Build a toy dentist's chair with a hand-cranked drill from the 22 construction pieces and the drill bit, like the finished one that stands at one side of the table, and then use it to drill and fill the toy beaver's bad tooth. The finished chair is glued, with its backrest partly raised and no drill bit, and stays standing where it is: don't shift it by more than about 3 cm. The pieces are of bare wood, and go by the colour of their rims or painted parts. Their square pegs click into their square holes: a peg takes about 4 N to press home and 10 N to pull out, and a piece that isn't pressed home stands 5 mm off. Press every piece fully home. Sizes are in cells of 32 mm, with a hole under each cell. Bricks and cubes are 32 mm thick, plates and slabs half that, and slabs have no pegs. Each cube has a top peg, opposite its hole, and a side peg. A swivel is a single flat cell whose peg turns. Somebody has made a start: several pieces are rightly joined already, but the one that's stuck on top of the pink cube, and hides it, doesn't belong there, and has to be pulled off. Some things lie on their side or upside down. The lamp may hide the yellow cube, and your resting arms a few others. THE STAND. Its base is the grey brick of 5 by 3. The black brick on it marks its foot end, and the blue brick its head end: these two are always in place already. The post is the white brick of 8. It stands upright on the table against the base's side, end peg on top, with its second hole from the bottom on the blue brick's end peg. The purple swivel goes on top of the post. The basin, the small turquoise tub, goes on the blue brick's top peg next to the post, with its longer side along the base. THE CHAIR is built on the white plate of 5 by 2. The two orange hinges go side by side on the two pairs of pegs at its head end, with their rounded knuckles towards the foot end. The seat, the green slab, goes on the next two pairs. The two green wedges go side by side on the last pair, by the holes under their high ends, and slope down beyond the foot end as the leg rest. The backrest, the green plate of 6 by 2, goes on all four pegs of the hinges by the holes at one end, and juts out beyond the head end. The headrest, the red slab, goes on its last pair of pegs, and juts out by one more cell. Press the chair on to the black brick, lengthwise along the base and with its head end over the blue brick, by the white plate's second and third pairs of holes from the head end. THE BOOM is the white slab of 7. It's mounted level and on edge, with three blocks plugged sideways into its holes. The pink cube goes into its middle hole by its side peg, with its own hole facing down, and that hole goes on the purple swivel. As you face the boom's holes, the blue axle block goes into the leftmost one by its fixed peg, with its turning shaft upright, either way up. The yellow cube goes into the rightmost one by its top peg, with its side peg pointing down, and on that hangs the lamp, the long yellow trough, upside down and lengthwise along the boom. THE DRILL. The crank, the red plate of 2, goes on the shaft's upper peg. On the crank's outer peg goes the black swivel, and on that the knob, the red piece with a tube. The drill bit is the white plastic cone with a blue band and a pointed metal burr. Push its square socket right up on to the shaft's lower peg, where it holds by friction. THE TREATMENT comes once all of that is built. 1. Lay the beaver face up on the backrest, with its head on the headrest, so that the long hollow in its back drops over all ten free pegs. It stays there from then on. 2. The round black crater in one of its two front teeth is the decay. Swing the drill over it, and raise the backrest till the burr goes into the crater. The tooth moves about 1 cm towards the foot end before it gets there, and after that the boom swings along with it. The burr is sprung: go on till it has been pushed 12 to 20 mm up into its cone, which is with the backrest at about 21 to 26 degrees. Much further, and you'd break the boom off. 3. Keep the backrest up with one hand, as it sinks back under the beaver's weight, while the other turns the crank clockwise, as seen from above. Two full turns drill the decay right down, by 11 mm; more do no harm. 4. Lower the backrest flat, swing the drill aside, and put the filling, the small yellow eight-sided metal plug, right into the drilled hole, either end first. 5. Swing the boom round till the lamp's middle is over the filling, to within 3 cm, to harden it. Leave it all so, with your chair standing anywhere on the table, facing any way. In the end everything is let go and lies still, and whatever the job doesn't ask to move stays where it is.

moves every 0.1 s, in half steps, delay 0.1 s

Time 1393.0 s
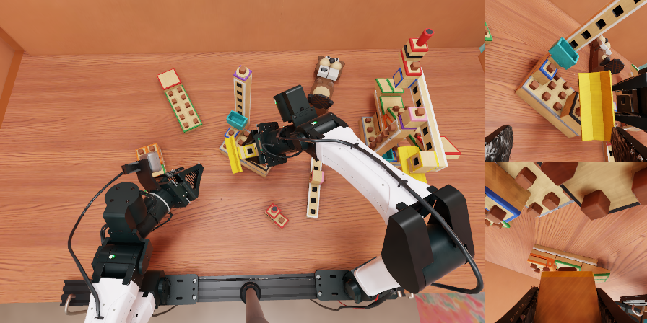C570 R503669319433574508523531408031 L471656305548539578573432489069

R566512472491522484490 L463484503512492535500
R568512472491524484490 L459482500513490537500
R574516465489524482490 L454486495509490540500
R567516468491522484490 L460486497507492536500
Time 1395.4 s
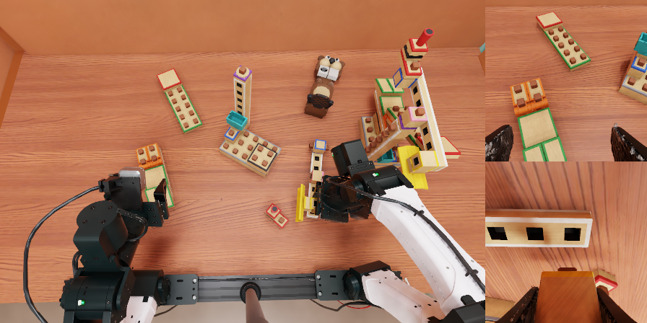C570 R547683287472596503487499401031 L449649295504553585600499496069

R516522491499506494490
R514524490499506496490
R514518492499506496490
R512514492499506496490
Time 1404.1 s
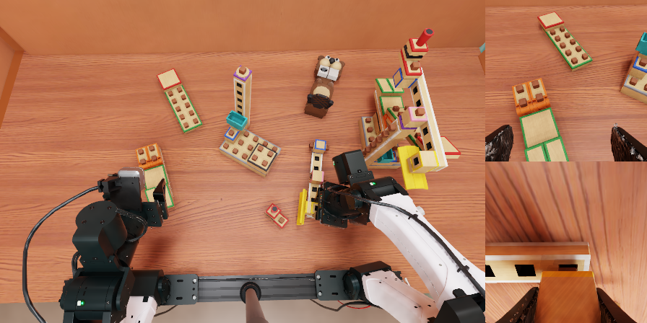C570 R549690286473596505483500401031 L449648295503553585600499497069

R499512496496502501490
R499512494
R500514492496500499490
R503514494496502497490
R507516495494506497490
R505516495496506497490
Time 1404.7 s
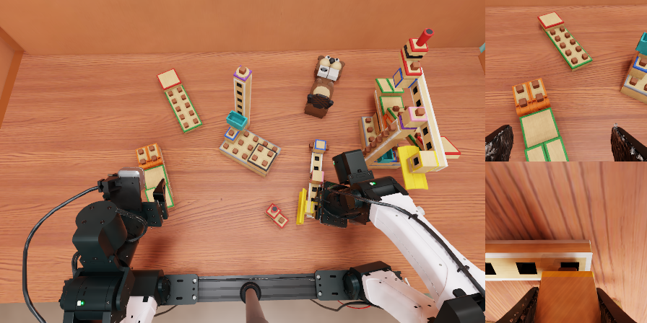C570 R549690286472596505483501401031 L449648295503553585600499497069

R501516496496506499490
R501516492496502499490
R503516486494498499490
R505518487494500499490
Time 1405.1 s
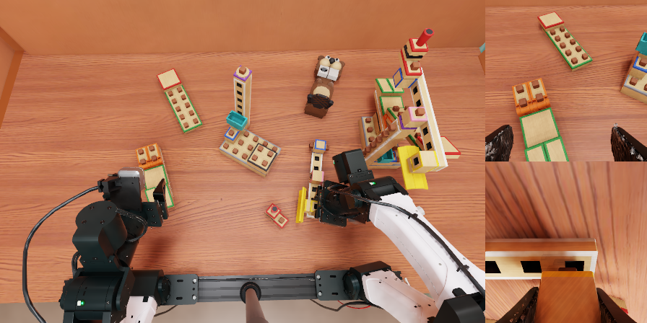C570 R549690287472596506483502402031 L449648295503553585600499497069

R507518487494502497490
R504516489
R502512488496500499490
R504512491
R504514491
R502512490
R502512488
R502512488
R502514488
R502514490
R502512490
R502512490
R502514490
R504512491
R504512491
R502514488
R502512490
R502512488
R502512490
R502514490
R502512490
R502512488
R502512490
R502514490
R502514490
R504512489
R504512489
R502514490
R502510490498500500490
R504506491
R504508491500498498490
R504510491
R504512491498502500490
R502514490
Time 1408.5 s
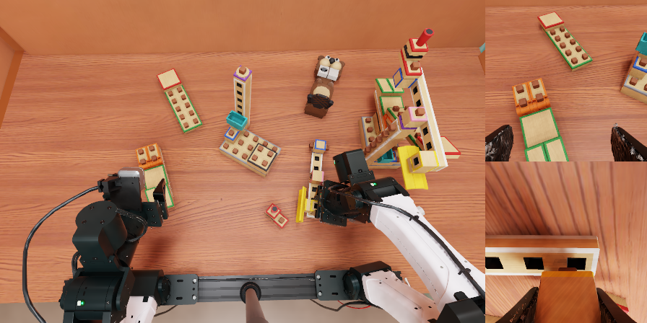C570 R549689287472596508483503401031 L449648295503553585600499497069

R502514488496504501490
R501516484494504501490
R503518482494500499490
R507518483496498497490
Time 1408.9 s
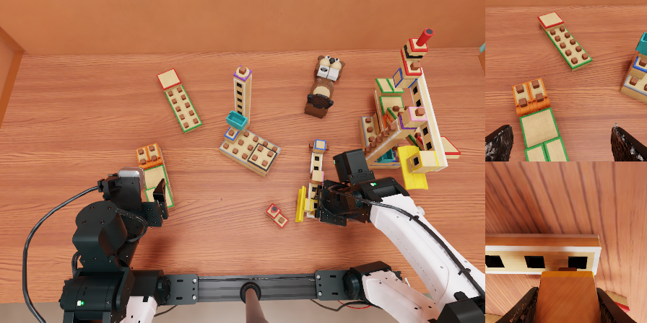C570 R549689288471596508483503401031 L449648295503553585600499497069

R507518485
R505518487496502497490
R505518487
R507518485
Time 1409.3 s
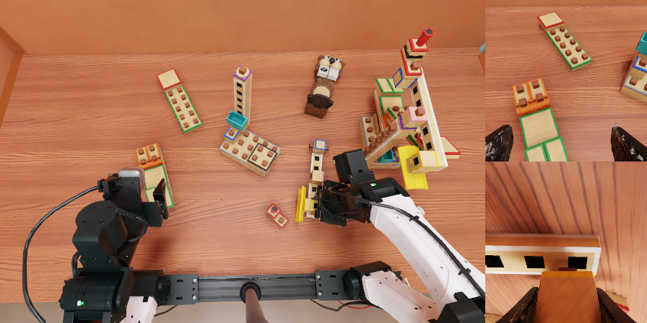C570 R549689288471595508484504401031 L449648295503553585600499497069

R507518485494502497490
R507518485494502497490
R507516485
R507518485
R507518485
R507518485
R507518485
R505516485
R504514489
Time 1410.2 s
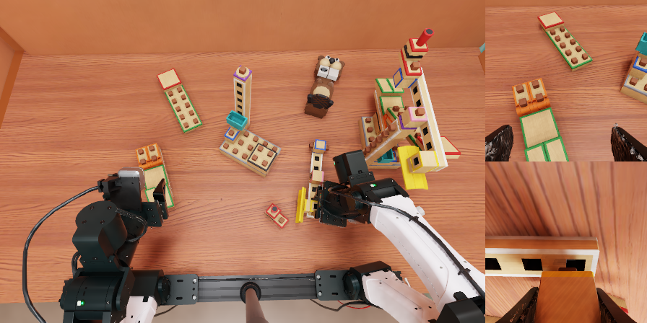C570 R549690287472596508484503401031 L449648295503553585600499497069

R503510494
R505508495
R505508495
R505508495
R503508494
R503508494
R503508494
R505508495
R505508495
R503508494
R503506494
R503506496
R503506496
R503506496
R503506494
R503506493496504499490
R503506493
R503506493
R504508491494502499490
R502508488
R506510489494502497490
R510510488493506495490
R508510491495506495490
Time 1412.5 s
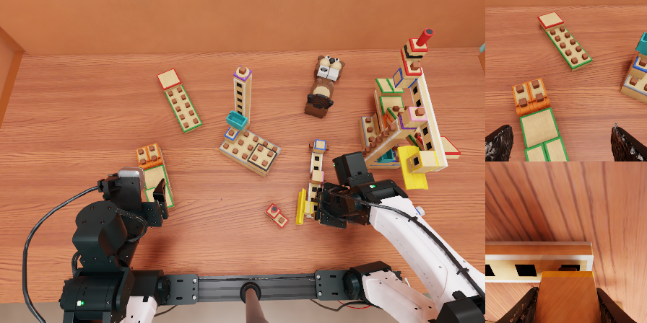C570 R549691286472596507483502401031 L449648295503553585600499497069

R507512493496504497490
R505510493496500497490
R502510490496496499490
R504512489
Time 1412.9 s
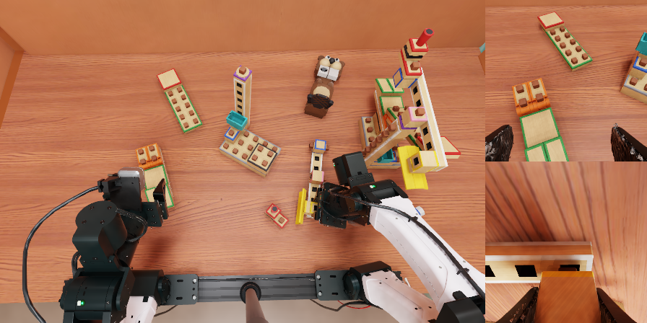C570 R549691286472596507482502402031 L449648295503553585600499497069

R506512489494500497490
R506512489494500497490
R506512489
R506512489
R506512489
R506512489
R506512489
R506512489
R506512489
R506512489
R504512489
R504500491
R503490493496500497490
R503480496
R501470504502500500490
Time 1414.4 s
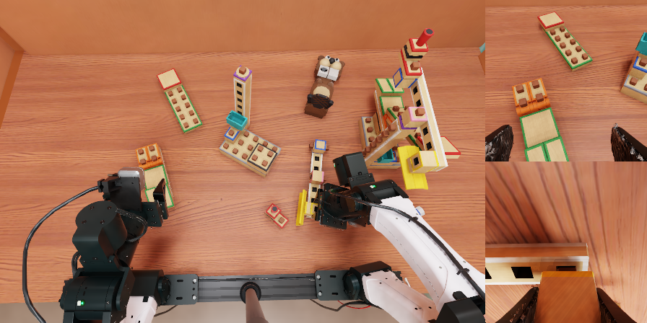C570 R549691285472596505482500402031 L449648295503553585600499497069

R497460516508500501490
R495450528512500502490
R494454531514500503490
R494464529514500503490
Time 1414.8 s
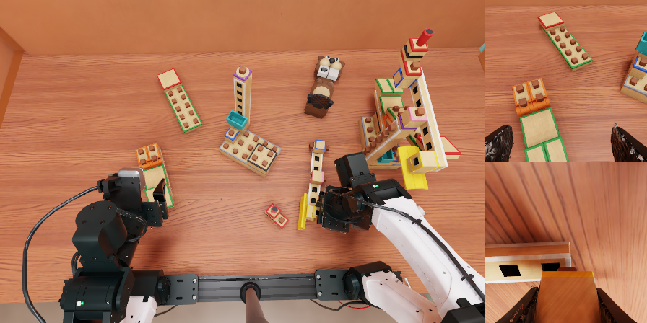C570 R550688283472596502482497402031 L449648295503553585600499497069

R495472526512500502490
R496474524510500502490
R496474524510500502490
R496474524510500502490
R496474524512500502490
R496474524512500502490
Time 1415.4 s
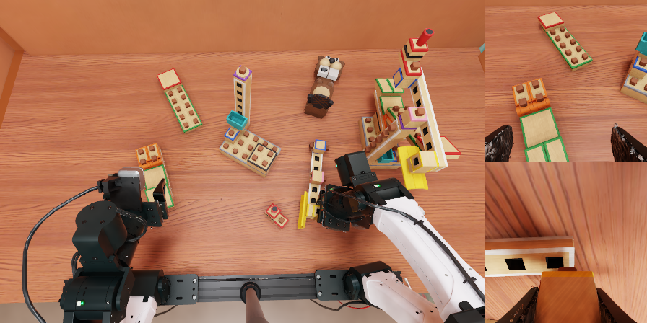C570 R550687283472596503482498402031 L449648295503553585600499497069

R496480520508500501490
R497484516506500501490
R497484516506500501490
R497486514
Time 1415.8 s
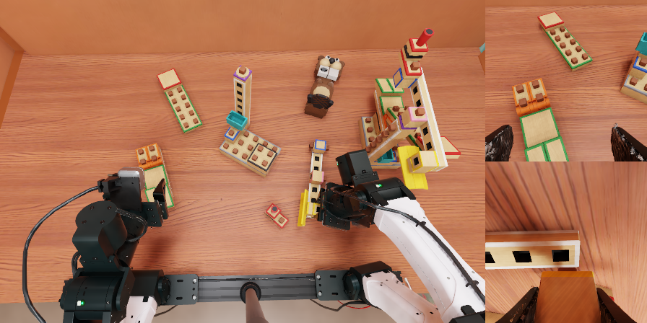C570 R549686284472596505482499402031 L449648295503553585600499497069

R497486514
R497486514
R497486514
R497486514
R498490512
R499494506
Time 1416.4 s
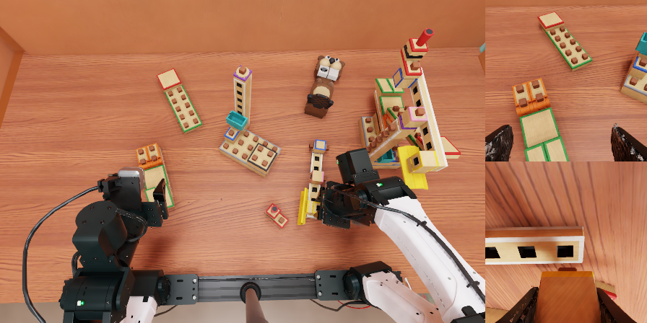C570 R549685285472596506482501402031 L449648295503553585600499497069

R499496504
R500496502
R500496502
hold
R499498504
R499498504
hold
L509502504496504497500
L519502510494510497500
L543502518489520492500
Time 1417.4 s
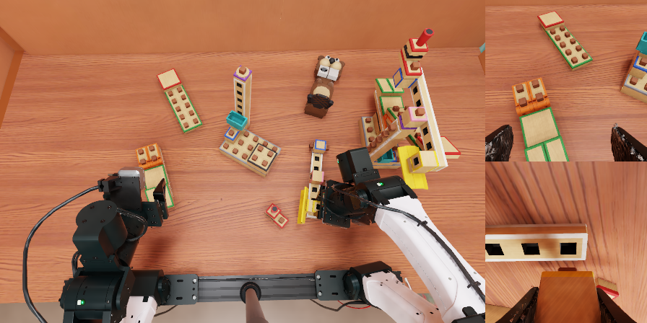C570 R549685286471596506482501402031 L449649295503554584600499497069

L567498525486530487500
L588492529485540483500
L596492528483544481500
L574488518491532484500
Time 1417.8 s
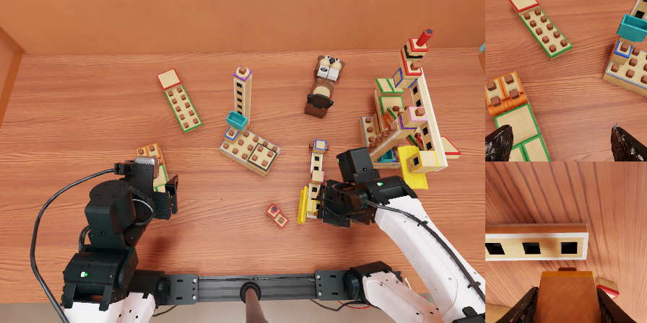C570 R549685286471596507482501402031 L457652299516563576599494484069

L577488514491532484500
L585488514487536481500
L573488512491530484500
L580494509487532481500
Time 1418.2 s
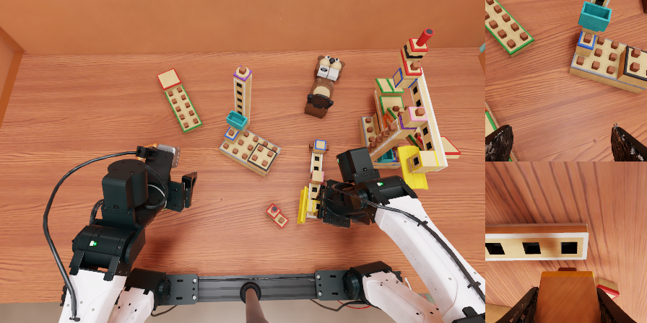C570 R549685286471596507482501402031 L467654302531569565594486470069

L588496506485534481500
L578486507491530482500
L581496501487530483500
L588498498485532483500
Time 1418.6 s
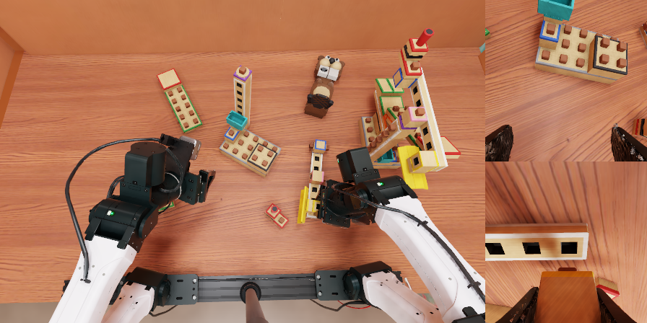C570 R549685286471596507482501402031 L478657304543573553589477460069

L579492501487528483500
L580498495485530481500
L589498492483532481500
L581496491485528483500
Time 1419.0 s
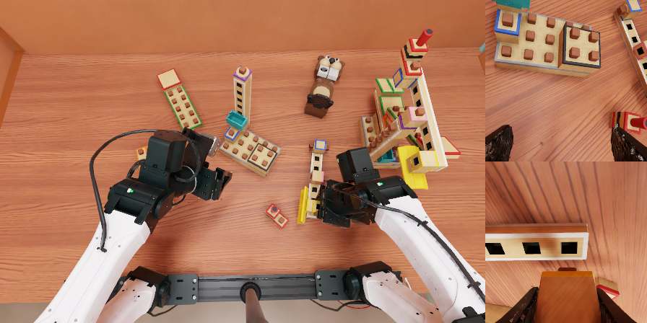C570 R549685286471596507482501402031 L488660304553576538581468452069

L584500487483528483500
L588502484481530480500
L582504485483528483500
L583508479479528482500
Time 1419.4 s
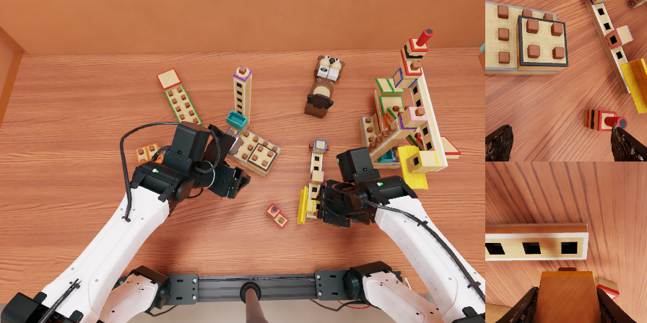C570 R549685286471596507482501402031 L500664303560577522573458446069

L588508476479530482500
L584506477481528482500
L579510470479526484500
L575506471481524484500
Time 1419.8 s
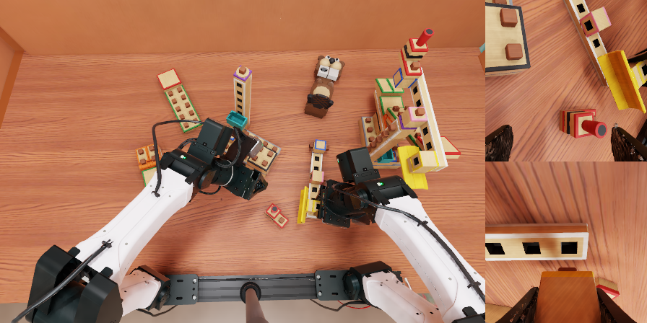C570 R549685286471596507482501402031 L510669300565576505564448443069

L570506472481522484500
L555500478486518487500
L547496478488516488500
L544494480490514488500
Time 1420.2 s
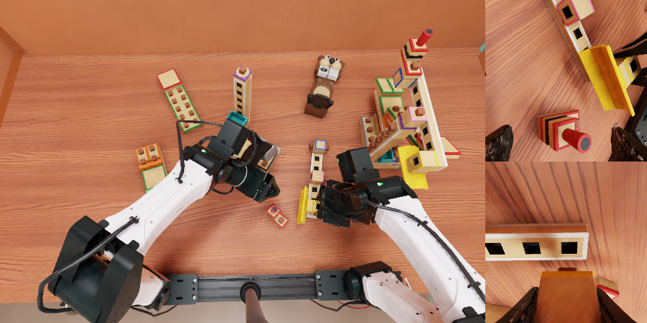C570 R549685286471596507482501402031 L518673297567574492557441443069

L541496479490514488500
L538496481490512490500
L534492484492510490500
L534490484494510491500
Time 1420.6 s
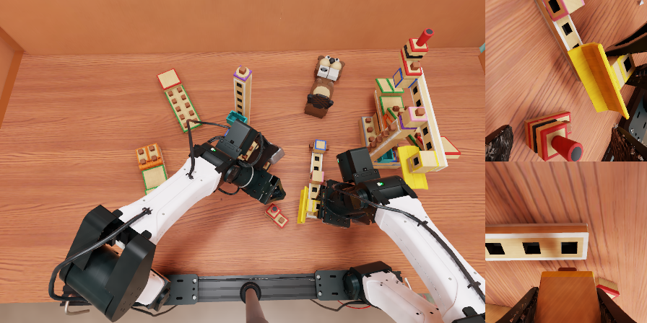C570 R549685286471596507482501402031 L522675295568572486554438444069

L532492484494510491500
L532494484492510490500
L529494485494510491500
L525490488496508491500
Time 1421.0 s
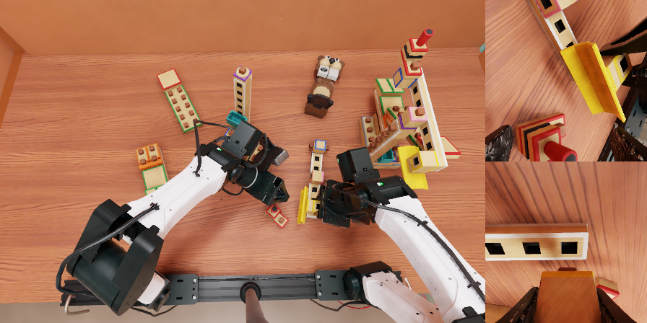C570 R549685286471596507482501402031 L524676294568571482552436444069

L522486490498506491500
L520484492498506491500
L518486491498506491500
L518486491498506491500
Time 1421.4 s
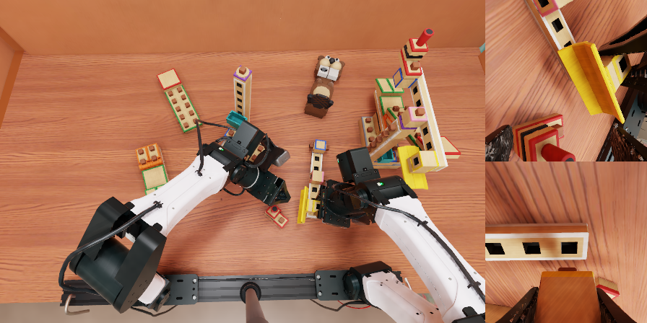C570 R549685286471596507482501402031 L525676293568571481552435444069

L518488491498506491500
L518488491500506492500
L516488491499506494500
L516488491497506493500
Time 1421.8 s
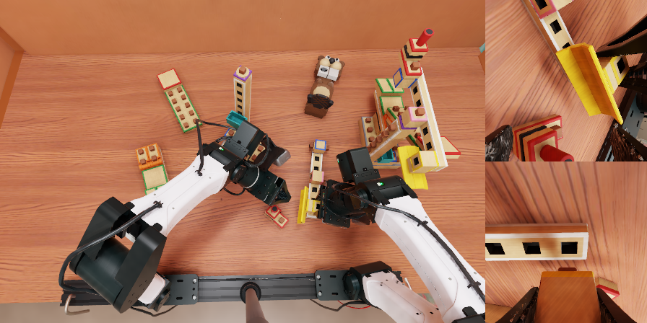C570 R549685286471596507482501402031 L525676294569570481551435444069

L516488491497506493500
L516488491497506493500
L514490490497506493500
L514488490497506493500
L512490490499504496500
L512492492499504496500
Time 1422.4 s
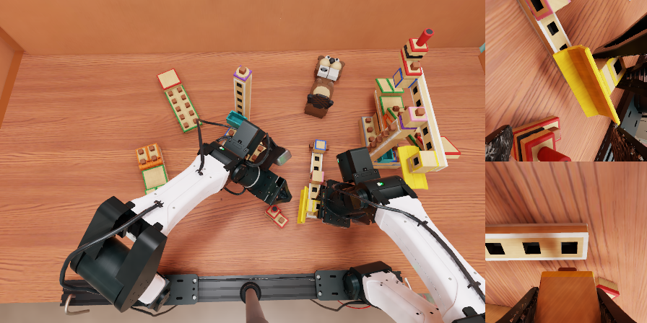C570 R549685286471596507482501402031 L526676294569569480550434444069

L510492492
L509492494
L509492494
L509492494
L509492494
L509492494
L507494493
L505496495
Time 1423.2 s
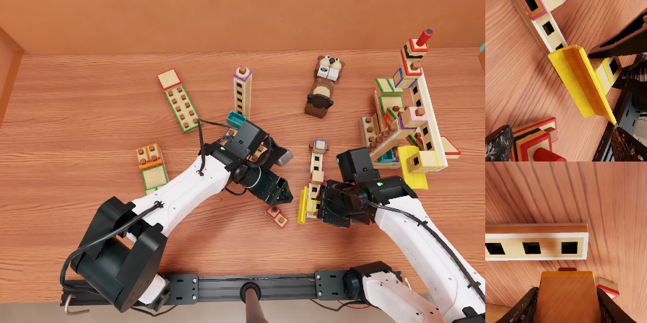C570 R549685286471596507482501402031 L526675293570569479549433444069

L502498498
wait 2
R501510492494500497490
R500518488489498496490
R501526484487498493490
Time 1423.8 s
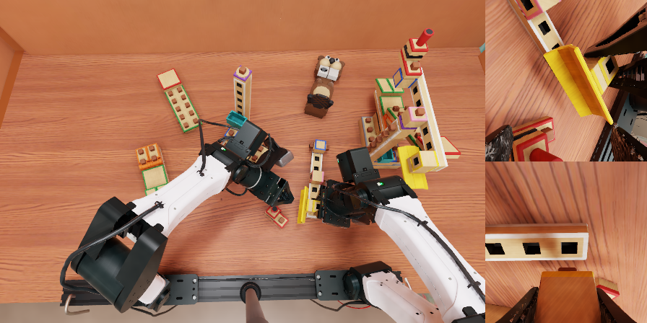C570 R549685286472596506482501402031 L527675292570568479548433444069

R501524484487498493490
R500522488493498497490
R498524489494498497490
R498520487
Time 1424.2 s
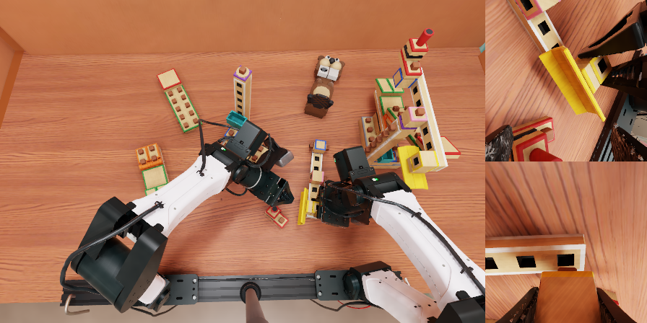C570 R549687286473596503481498402031 L527675292570568479548433444069

R501518486496498497490
R500514490498500500490
R500514490
R501514484
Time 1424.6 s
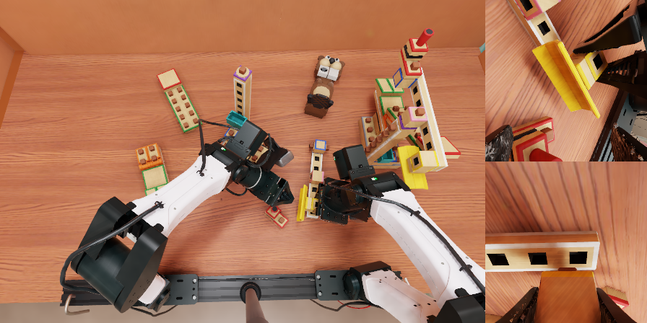C570 R549688288473596506481501402031 L527675292570568479548433444069

R501514482
R501514482
R501514482
R501516482
R501514482
R501512486
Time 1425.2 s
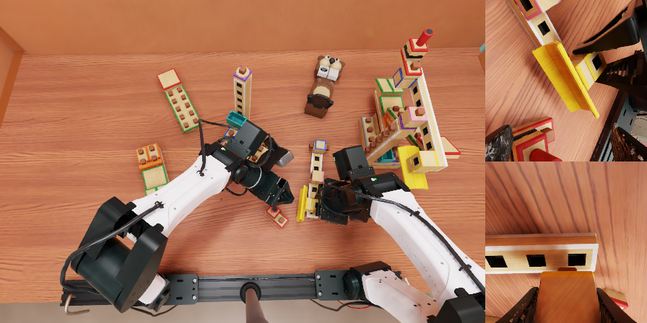C570 R549688287473596505481500402031 L527675292570568479548433444069

R498508489
R500508490
R500508490
R498508489
R500508490
R500508490
R500508490
R500508490
R500508490
R500508490
R499506494
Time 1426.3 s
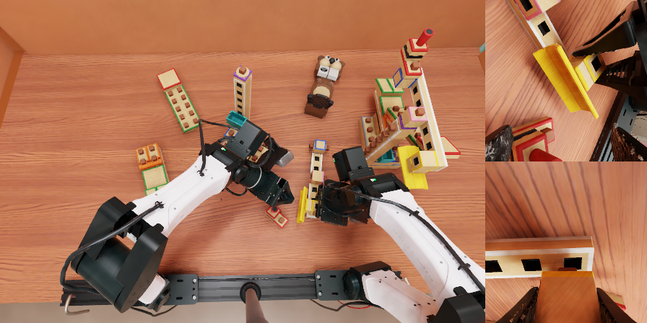C570 R549689287474596504481499402031 L527675292570568479548433444069

R499502496
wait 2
R496504497
R497506495500498500490
R497506495
R496504497
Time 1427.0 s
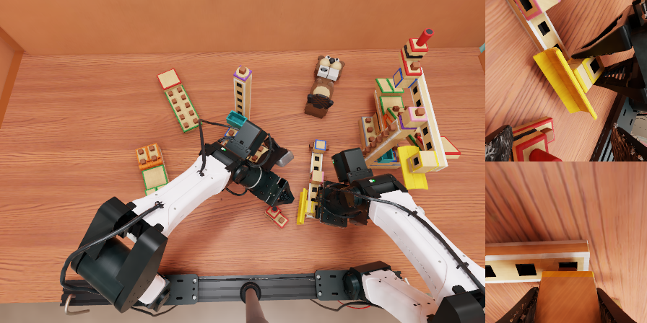C570 R549690286474596503481498402031 L527675292570568479548433444069

R498500500
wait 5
R498504500
R498506500
R498508498
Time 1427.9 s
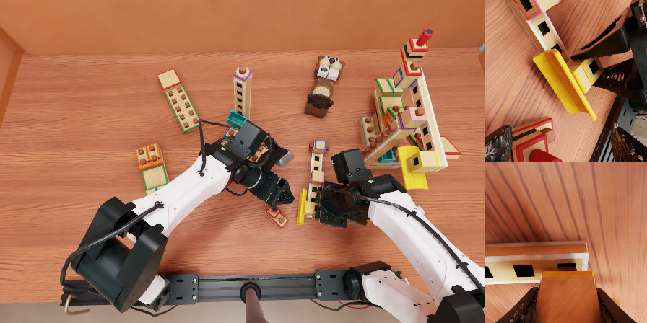C570 R549690286474596503482498402031 L527675292570568479548433444069

R498506498
R499506496498498500490
R498504498
R502506498498500498490
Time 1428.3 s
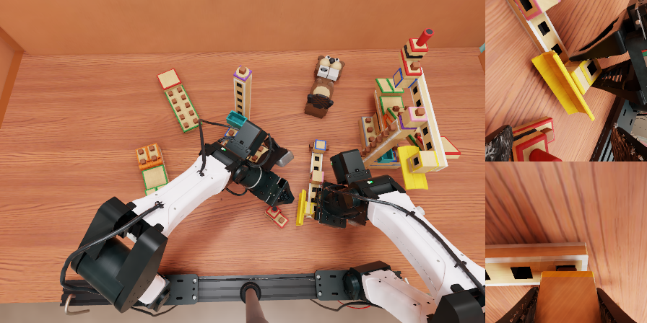C570 R549691285474596503482498402031 L527675292570568479548433444069

R504506501498504498490
R500504502500504500490
R498504502
R496504499500498502490
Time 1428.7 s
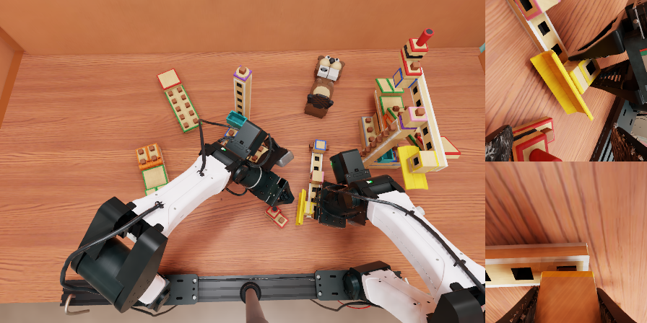C570 R549691286474596503481498402031 L527675292570568479548433444069

R496504497500494502490
R501506496500496500490
R502506498500498498490
R502504498
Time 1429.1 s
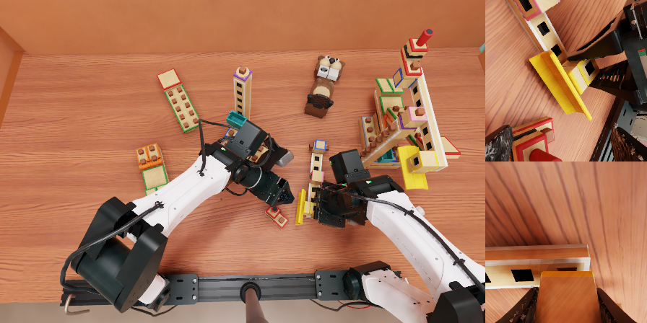C570 R549691286474596503481498402031 L527675292570568479548433444069

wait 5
R503508494496498497490
R506516491495500495490
R508522487493500495490
R511524484491502492490
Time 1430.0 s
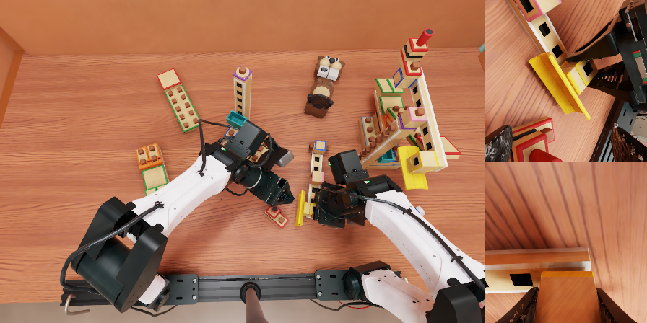C570 R549692285474597502482497402031 L527675292570568479548433444069

R516530479489502492490
R517534475488504490490
R517532475488504490490
R516528479484504487490
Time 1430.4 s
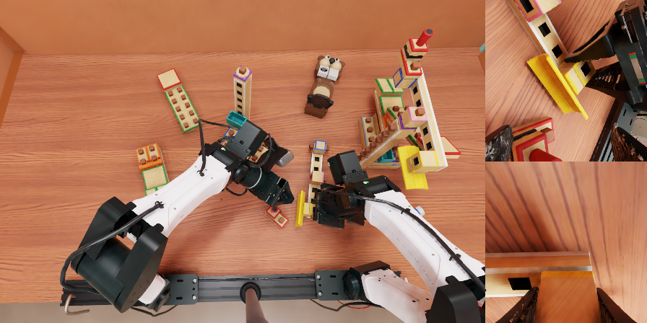C570 R549693285475597502483498401031 L527675292570568479548433444069

R516524481483504485490
R516524479487504483490
R517526477495506485490
R517528475497506493490
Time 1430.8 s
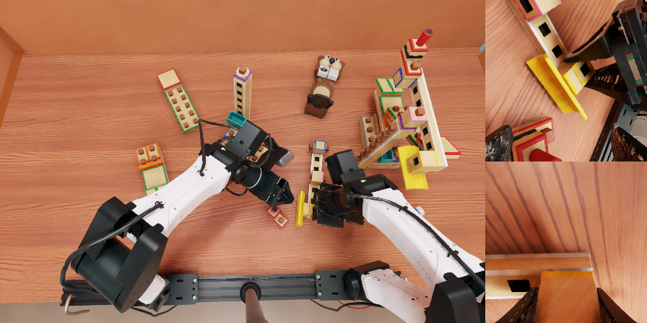C570 R549693285477597501484497401031 L527675292570568479548433444069

R519528475498506500490
R519526477487506502490
R516522481483504505490
R516524479478502498490
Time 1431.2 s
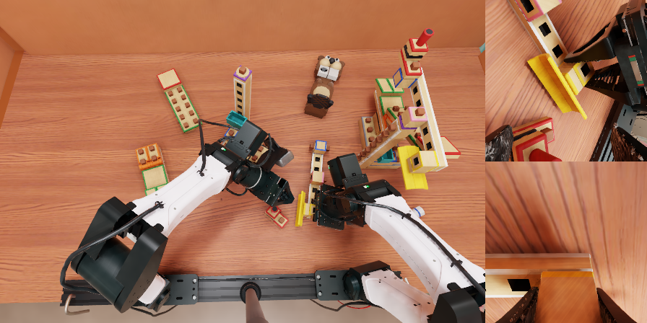C570 R549694285474597504483500402031 L527675292570568479548433444069

R514524480475502491490
R514524478484502489490
R514524478492504488490
R516524479492504488490
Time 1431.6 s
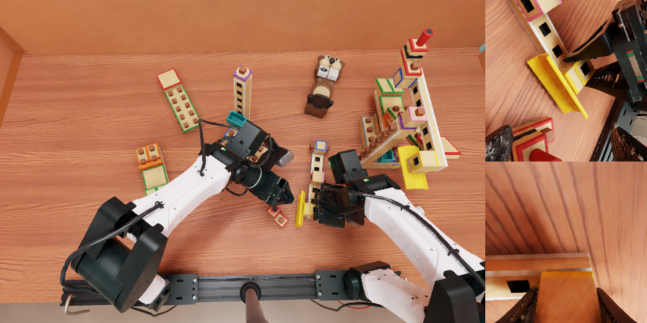C570 R549694285474597500483496401031 L527675292570568479548433444069

R517524477492504488490
R516524479490504490490
R516524479490504490490
R516524479490504490490
R517524477490504490490
R516524479490504490490
R516524479490504490490
R508510491497504495490
R497494504502504502490
R498498502
R500498502
R500498502500504500528
R500498502500504500528
